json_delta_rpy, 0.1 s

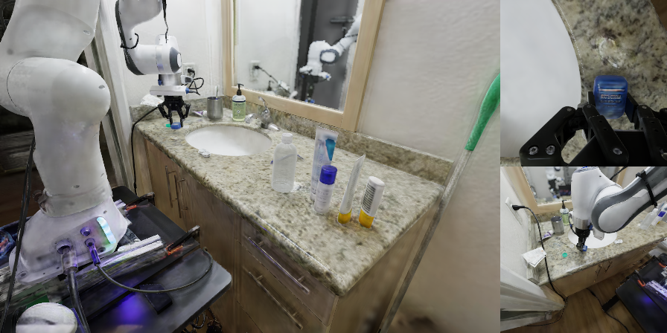R 475 371 41, 2 0 -100, -68 73 -1, 41. Camera -94 -581 380, 66 60 -45, 68 -73 2

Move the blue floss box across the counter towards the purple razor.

{"arm": {"position": {"x": 0.3, "y": -0.4, "z": 0.7}, "grip": 0.01}}
